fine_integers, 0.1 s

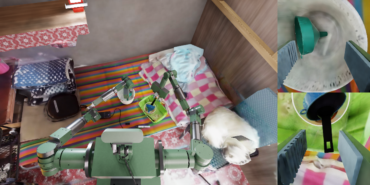R 556 -229 131, -18 18 -97, 69 72 0, 38. L 598 26 131, 10 -3 -100, -100 -1 -10, 58. Camera -117 -45 1359, 51 -2 -86, 0 -100 2
55611,-22935,13126,-10753,-26905,-1478,3797,59762,2612,13126,-21929,21802,-1367,5845

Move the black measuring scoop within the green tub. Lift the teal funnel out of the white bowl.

56978,-23442,13113,-10140,-27119,-1400,3846,61106,2445,13015,-21725,21651,-1162,5810
